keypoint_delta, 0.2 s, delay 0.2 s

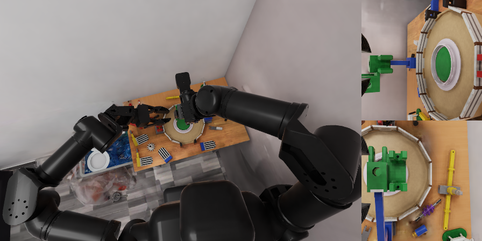R 16 698 261, -5 97 25, 98 0 21, 57. L -69 719 259, 84 50 19, -22 0 98, 31. Camera 908, -1 95 31, 100 1 0

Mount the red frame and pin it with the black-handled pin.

R589532482505502511517503476 L500500500499500505501500496
